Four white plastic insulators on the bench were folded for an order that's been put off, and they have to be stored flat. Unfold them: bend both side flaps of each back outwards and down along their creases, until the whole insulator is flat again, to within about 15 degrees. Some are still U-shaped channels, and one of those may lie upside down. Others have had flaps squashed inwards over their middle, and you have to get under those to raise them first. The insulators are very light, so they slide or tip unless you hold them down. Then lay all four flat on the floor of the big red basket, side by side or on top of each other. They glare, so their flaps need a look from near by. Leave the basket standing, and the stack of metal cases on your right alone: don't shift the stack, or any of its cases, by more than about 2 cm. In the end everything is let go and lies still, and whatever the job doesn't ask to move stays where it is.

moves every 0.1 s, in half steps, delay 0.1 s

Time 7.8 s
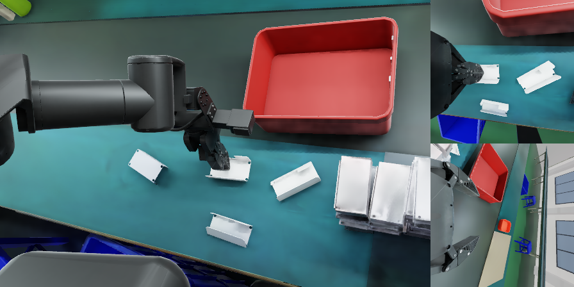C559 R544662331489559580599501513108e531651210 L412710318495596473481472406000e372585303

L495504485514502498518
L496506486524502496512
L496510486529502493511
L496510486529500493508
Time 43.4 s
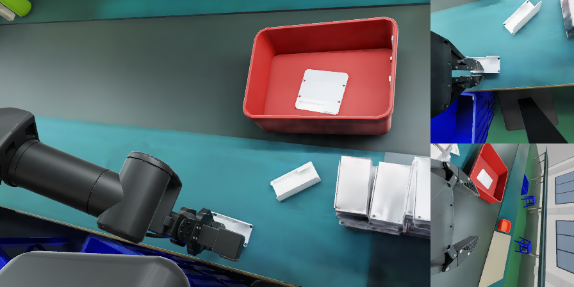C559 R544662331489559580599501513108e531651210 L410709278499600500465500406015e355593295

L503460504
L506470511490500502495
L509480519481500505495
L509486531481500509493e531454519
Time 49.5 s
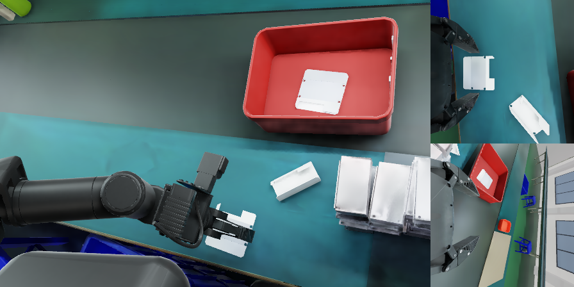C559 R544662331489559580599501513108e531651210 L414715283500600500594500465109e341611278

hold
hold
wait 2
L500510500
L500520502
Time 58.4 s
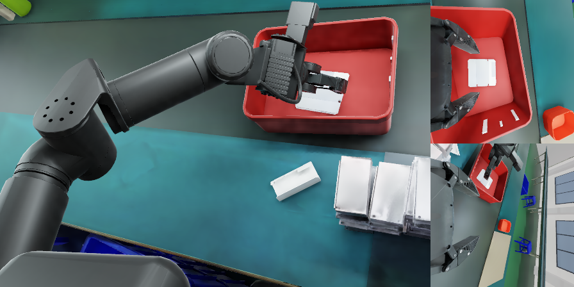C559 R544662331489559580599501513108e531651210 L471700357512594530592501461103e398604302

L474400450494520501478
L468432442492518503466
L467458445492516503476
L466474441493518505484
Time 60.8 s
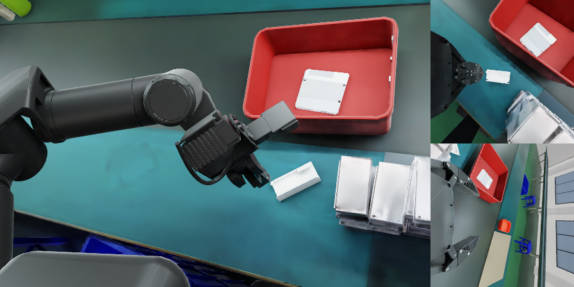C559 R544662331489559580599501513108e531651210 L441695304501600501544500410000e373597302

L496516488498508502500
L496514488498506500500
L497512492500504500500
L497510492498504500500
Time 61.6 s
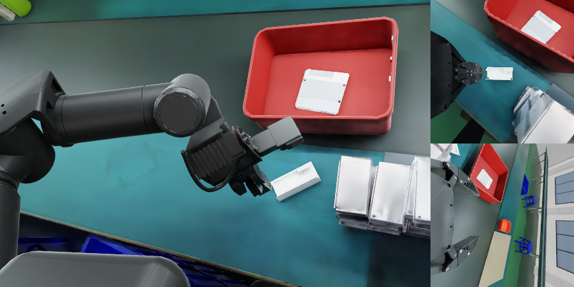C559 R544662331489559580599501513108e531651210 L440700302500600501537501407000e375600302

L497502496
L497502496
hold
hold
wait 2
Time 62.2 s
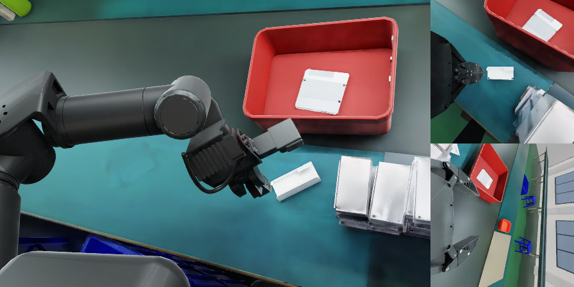C559 R544662331489559580599501513108e531651210 L440700302500600501537501407000e375600301

hold
L509502503493502497500
L517504507487502494500
L531506517481500493500
L540510520474500490500
L544512523474498490500
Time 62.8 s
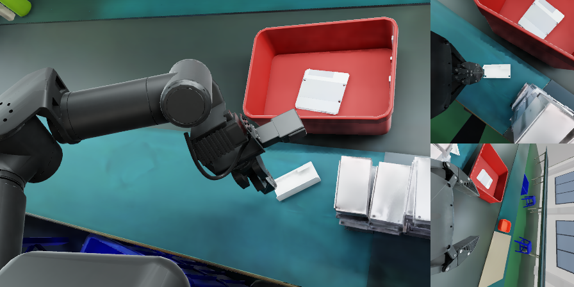C559 R544662331489559580599501513108e531651210 L445702303506599485535484408000e379601302

L542512524474498490500e552490510
L527518514485498494500e537488506
L503524516
L498526500
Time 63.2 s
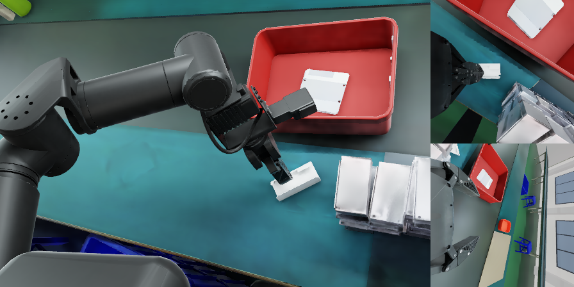C559 R544662331489559580599501513108e531651210 L450706306510596474535472411000e386601303

L503522493
L501518496
L502514500
L502510500
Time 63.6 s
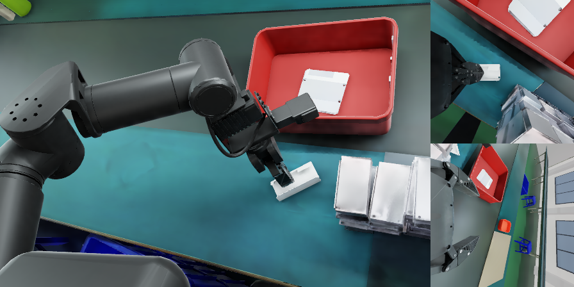C559 R544662331489559580599501513108e531651210 L450709305510596474535472411000e387603302

L502506500
L500506502
L502506502
L503504495502500500514
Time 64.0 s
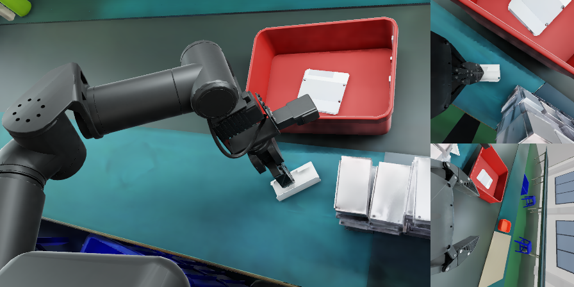C559 R544662331489559580599501513108e531651210 L451710305510596474535472411000e387603302

L505502491504500501512
L506502489513500504517
L504506489522502509511
L502508489526502510510
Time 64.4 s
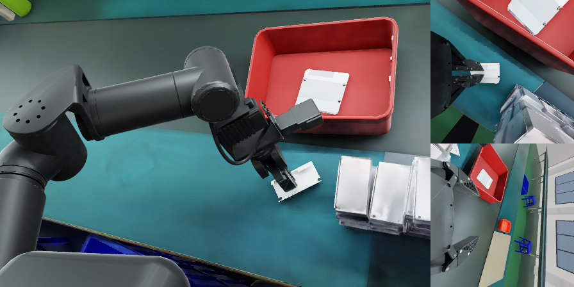C559 R544662331489559580599501513108e531651210 L451710304508598481536479409013e387604302

L503510491530500511506
L501510492522500509500
L500508490513502506500
L499504492511502506500
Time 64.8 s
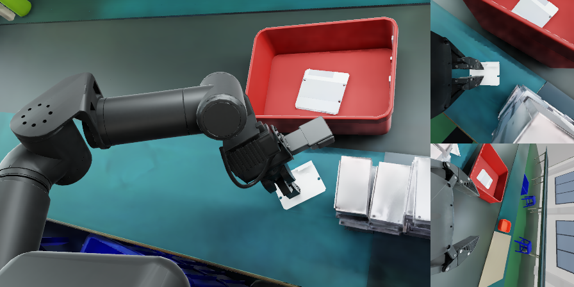C559 R544662331489559580599501513108e531651210 L452711304501600500537500407021e388607301

L499502494511502506500
L499504496509500505507
L498504498505500503507
L494506503502500502519
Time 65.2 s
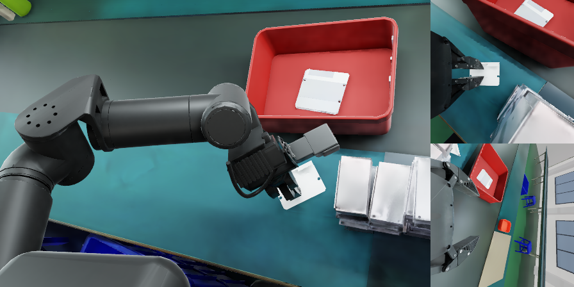C559 R544662331489559580599501513108e531651210 L452711304498600507537507407025e389607301

L493506507502500502516
L491508509496500499515
L491510508489500498509
L491510506489500498505
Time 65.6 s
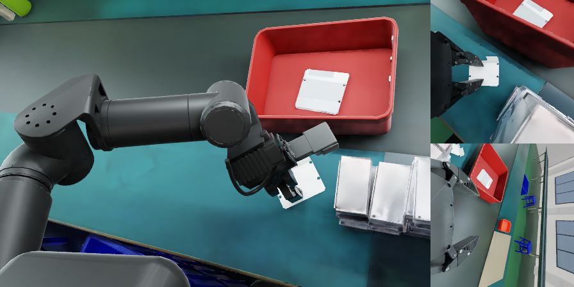C559 R544662331489559580599501513108e531651210 L452712305500600503536503407043e388607301

L493508505492500499500
L493506505
L493504505
L504496510502500502507
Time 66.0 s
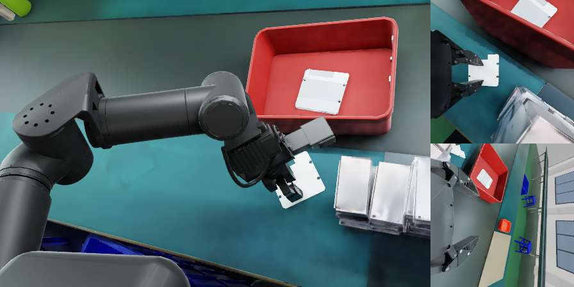C559 R544662331489559580599501513108e531651210 L452712305501600499536499407045e388607301

L514488514502500502507
L512490512500454502520
L507494507500410500517
L492506503500394502526
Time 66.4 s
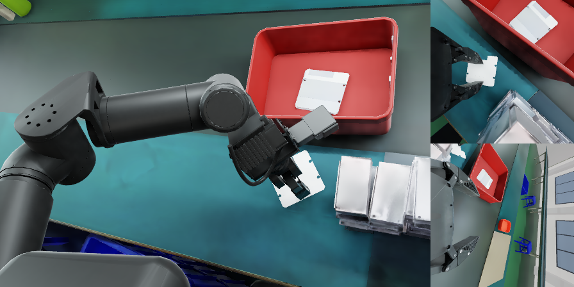C559 R544662331489559580599501513108e531651210 L454710307500600501565500424062e386609300

L495504495498396500518
L500502490498398498525
L501502492498396498518
L502502488498396498526
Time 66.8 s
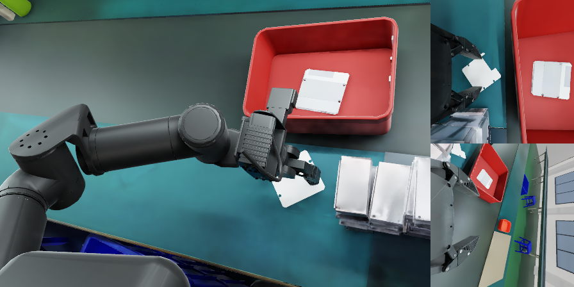C559 R544662331489559580599501513108e531651210 L453711308499600501600501492090e375619294

L502500488498396498519e492536475
L504508487498442498512e503510493
L503514491498484498505
L502512498
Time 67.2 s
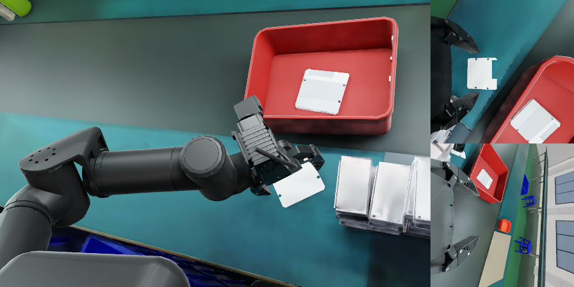C559 R544662331489559580599501513108e531651210 L453712307500600500593500536108e373624290

L500510502
L500512500e508486511
L502512498e510484515
L499508504
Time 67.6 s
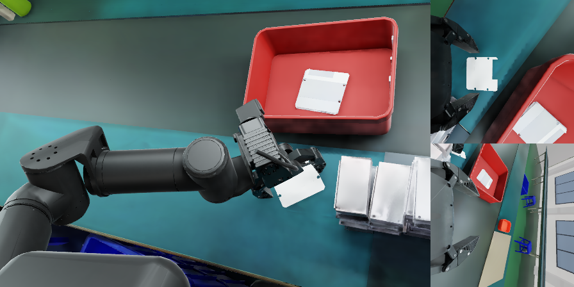C559 R544662331489559580599501513108e531651210 L453715306501600499593500537109e374623291

L501508504
L502504502
hold
hold
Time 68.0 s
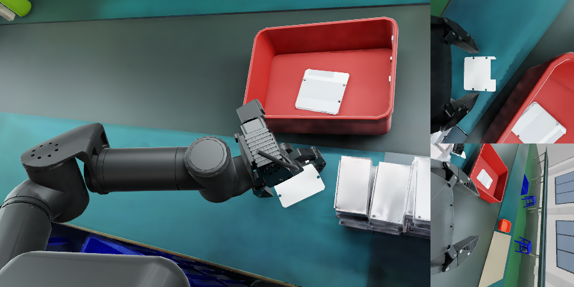C559 R544662331489559580599501513108e531651210 L453715307500600500593500537109e375623291

hold
L501504506
L500508514500504502500
L500512512
L501514506
L500512500
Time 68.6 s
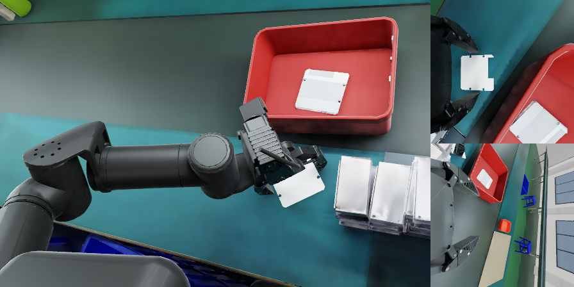C559 R544662331489559580599501513108e531651210 L453718309500600500594500535109e376622292

L500510498e505492505
L500500500500500498492e502486510
L499490504502500500491
L499490504502500500479
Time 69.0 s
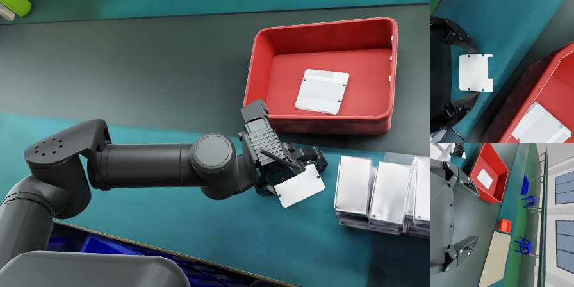C559 R544662331489559580599501513108e531651210 L454718308500600500594500535105e376622293

L498494502500500500483
L498498500500500500487
L498500500500500500489
L496492501500498500489
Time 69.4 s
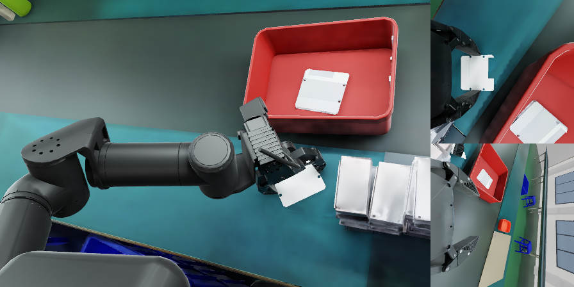C559 R544662331489559580599501513108e531651210 L454717308500600500594500535099e376621293

L496484501500498500489
L498446502
L501412504e485450523
L505436507e493460519
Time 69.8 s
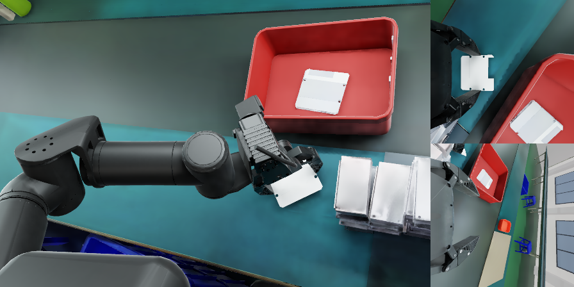C559 R544662331489559580599501513108e531651210 L453711307500600499593501536099e374619294

L501476508
L496500501
hold
hold
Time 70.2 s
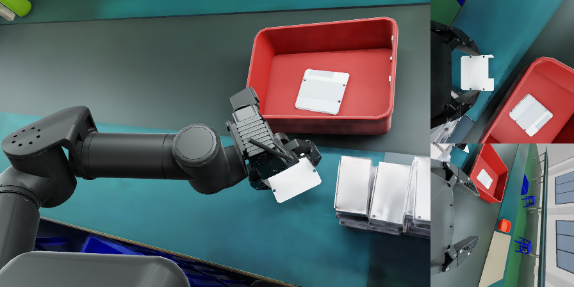C559 R544662331489559580599501513108e531651210 L454705308501600500593500536098e373614296

L498474502500508502490
L498452502500514502490
L509418519504524499490
L513398532506534499490
L524406563514536500490e515422528
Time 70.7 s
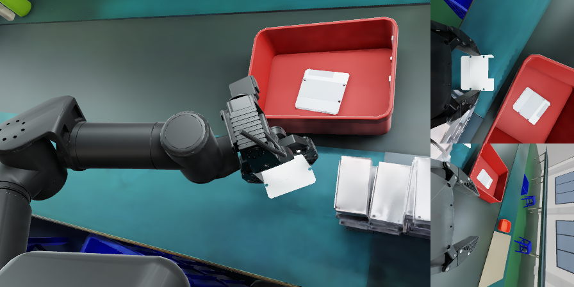C559 R544662331489559580599501513108e531651210 L454694309499600500598501522098e373608298

L529426582518534501490e529424528
L530456584518526501490
L529480578516518499490
L526492571514518500490
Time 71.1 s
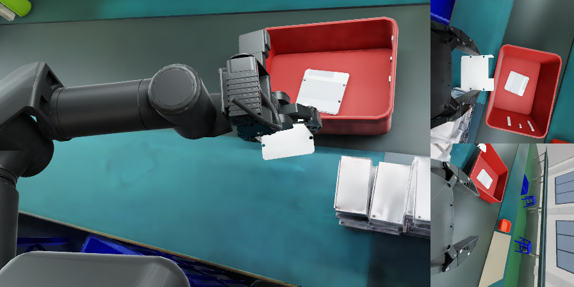C559 R544662331489559580599501513108e531651210 L460681326500599512600500499098e378596303

L518492548510512500490
L518496550510510498490
L526500561512514498490
L526500571516514499490e537480506
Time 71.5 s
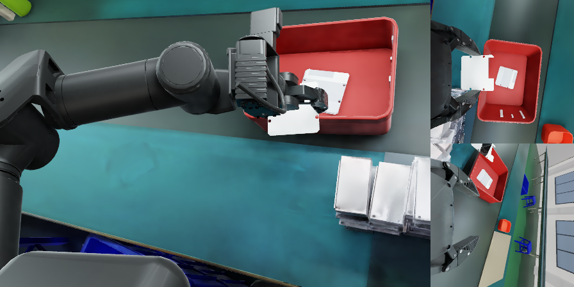C559 R544662331489559580599501513108e531651210 L464681337502598520599500488098e383593304

L518498548510510498490e527484504
L515510546510510498490
L522522559512514498490
L524528561512516498490
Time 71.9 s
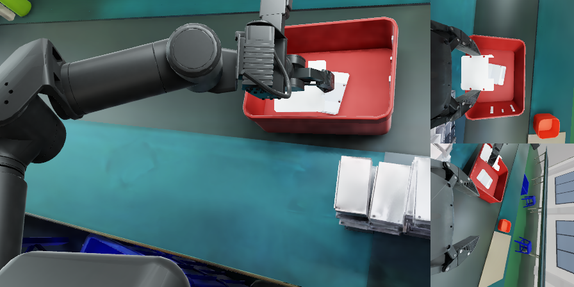C559 R544662331489559580599501513108e531651210 L468682347506596527598499481098e388591305

L515520540508510501490
L508536525504508501490
L514556524504510499490
L508570525502510500490
